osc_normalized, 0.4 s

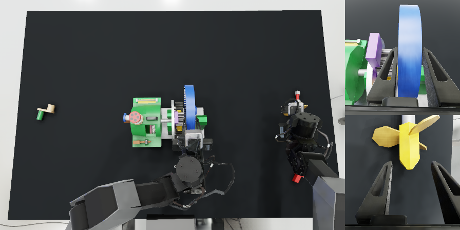R 411 -432 69, 51 -47 -72, -4 -85 52, 44. L 396 -49 195, 93 1 -38, 1 -100 2, 26. Camera 325 3 853, 14 0 -99, 0 -100 0

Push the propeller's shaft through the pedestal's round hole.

[0.000, 0.000, 0.000, 0.000, 0.000, 0.000, 0.05, -0.042, 0.000, -0.045, -0.004, -0.002, 0.001, 1.00]
